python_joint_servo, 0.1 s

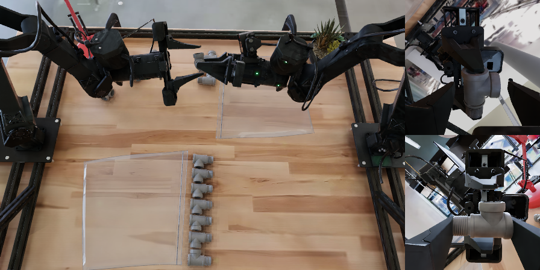R joints -20 111 41 76 -16 47, 125 16 191, 7 99 10, 70 2 -71, 53. L joints 25 107 33 80 21 -137, 133 26 191, 7 -99 10, 70 12 70, 54. Camera -289 18 749, 39 -1 -92, 1 -100 1
right.servo_j([-0.354, 1.935, 0.717, 1.334, -0.284, 0.821])
right.gripper.move(0.053)
left.servo_j([0.442, 1.861, 0.570, 1.400, 0.367, -2.400])
left.gripper.move(0.054)

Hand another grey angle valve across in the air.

right.servo_j([-0.367, 1.915, 0.650, 1.369, -0.284, 0.824])
right.gripper.move(0.012)
left.servo_j([0.471, 1.829, 0.488, 1.441, 0.382, -2.399])
left.gripper.move(0.059)
